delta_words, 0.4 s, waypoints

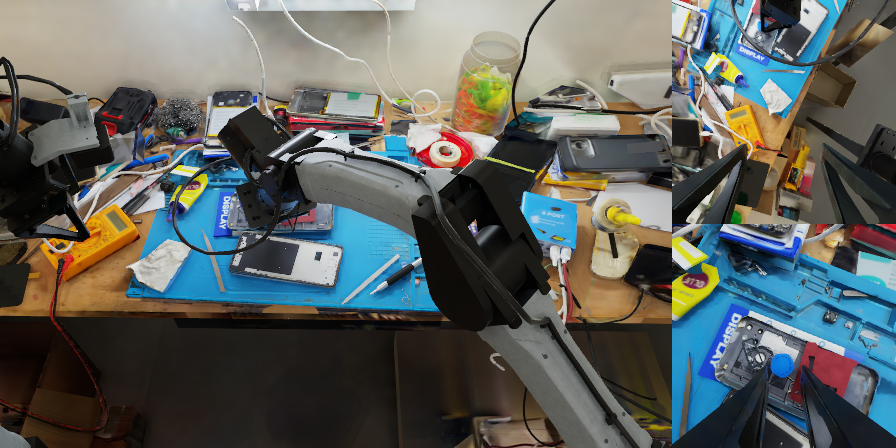R -105 672 570, -20 85 49, 92 -1 40, 36. L -316 510 434, 32 94 13, 41 -1 -91, 77. Camera 703, 0 78 62, 100 1 0

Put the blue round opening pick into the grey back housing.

R right 5 up 65 ccw 2 tipleft 1 close 1 L right 0 tipaway 0 open 1
